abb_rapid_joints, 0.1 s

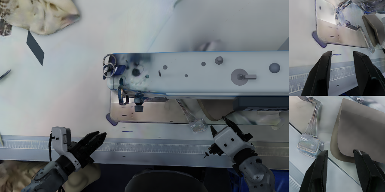R joints 16 -27 12 -43 -6 31 25, 206 -108 46, 70 45 -56, 64 -74 21, 33. L joints 48 59 28 -28 -91 26 -25, 161 204 77, 67 -55 -50, -10 -73 67, 28. Camera 152 3 861, 15 11 -98, 5 -99 -10
T_ROB_R: MoveAbsJ [15.7,-27.2,12.0,-43.0,-6.1,30.7,24.8], vmax, fine, tool0;
T_ROB_R: g_MoveTo 32.5;
T_ROB_L: MoveAbsJ [48.1,59.5,27.6,-28.0,-90.8,26.0,-24.6], vmax, fine, tool0;
T_ROB_L: g_MoveTo 28.1;

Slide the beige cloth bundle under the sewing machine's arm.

T_ROB_R: MoveAbsJ [22.1,-28.6,3.9,-45.5,0.3,27.1,28.8], vmax, fine, tool0;
T_ROB_R: g_MoveTo 46.7;
T_ROB_L: g_MoveTo 28.3;
